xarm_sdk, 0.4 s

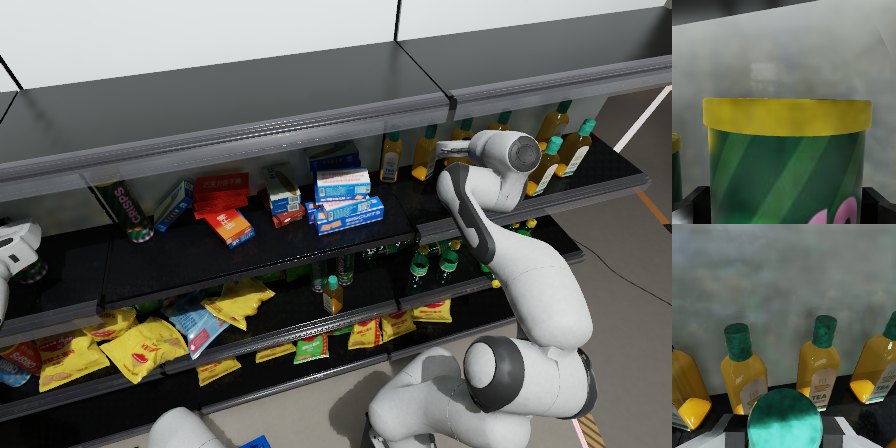R 476 -565 640, 82 -17 -55, -21 -98 0, 33. L 513 605 638, 96 28 -9, 28 -96 0, 67. Camera -205 -1 1248, 63 -18 -75, -28 -96 -1
right.set_servo_cartesian([476.4, -565.3, 640.5, -179.5, -56.7, -12.4])
right.set_gripper_position(361)
left.set_servo_cartesian([513.1, 604.6, 637.6, -179.4, -85.0, 15.5])
left.set_gripper_position(728)

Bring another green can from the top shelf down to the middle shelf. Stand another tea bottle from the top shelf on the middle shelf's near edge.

right.set_servo_cartesian([431.5, -562.8, 650.2, -180.1, -56.9, -8.9])
right.set_gripper_position(295)
left.set_servo_cartesian([472.2, 552.9, 645.2, -184.3, -85.0, 21.4])
left.set_gripper_position(662)
